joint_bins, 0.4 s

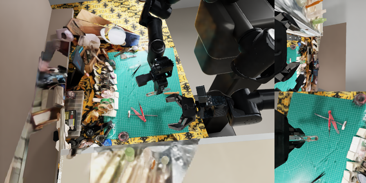R joints -31 -29 82 -108 -120 22 -85, 207 -17 62, 1 -1 -100, 16 -99 1, 19. L joints 70 13 7 -151 10 4 -2, 261 228 290, 96 -15 -24, -16 -99 -1, 107. Camera 430 585 1040, -9 -53 -84, -98 18 0

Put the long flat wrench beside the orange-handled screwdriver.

137 154 142 135 139 74 118 0 128 128 128 128 128 128 128 255
